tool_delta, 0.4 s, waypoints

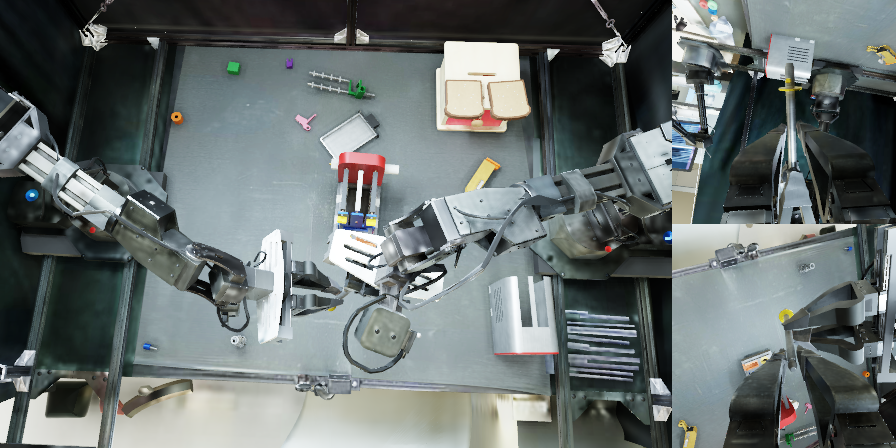R 20 699 99, -40 90 -18, -89 -34 29, 8. L -3 738 91, 78 62 -9, -5 19 98, 7. Camera 1035, -1 97 26, 100 1 0

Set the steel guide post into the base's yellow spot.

R500500498500501501492 L498500500500500500515
